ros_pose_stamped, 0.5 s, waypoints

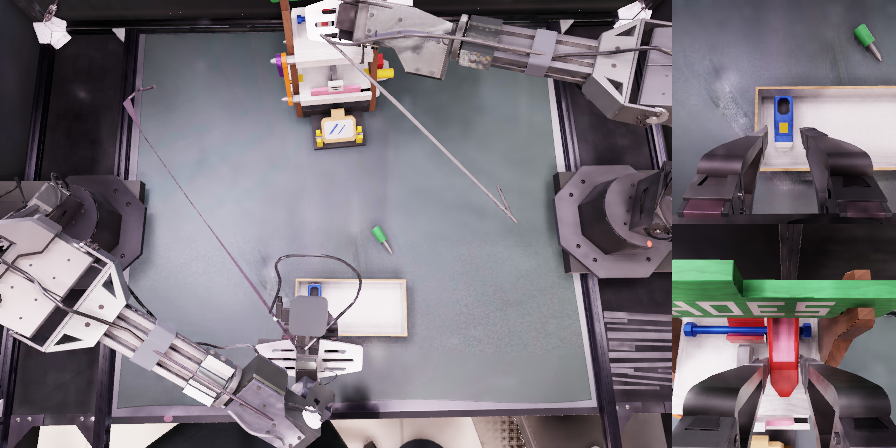R 297 -7 184, 61 5 -79, 8 -100 0, 22. L -158 67 79, 58 -2 -81, -4 -100 0, 27. Camera -160 30 802, 21 0 -98, -2 -100 0
right_pose: {position: {x: 0.2966, y: -0.0067, z: 0.1839}, orientation: {x: -0.946, y: -0.039, z: -0.320, w: 0.015}}
right_gripper: {position: 0.0215}
left_pose: {position: {x: -0.1580, y: 0.0666, z: 0.0788}, orientation: {x: 0.952, y: -0.017, z: 0.305, w: 0.005}}
left_gripper: {position: 0.0266}

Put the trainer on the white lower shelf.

right_pose: {position: {x: 0.3036, y: -0.0077, z: 0.1725}, orientation: {x: -0.946, y: -0.035, z: -0.321, w: 0.014}}
right_gripper: {position: 0.0000}
left_pose: {position: {x: -0.1578, y: 0.0668, z: 0.0785}, orientation: {x: 0.952, y: -0.018, z: 0.305, w: 0.006}}
left_gripper: {position: 0.0274}
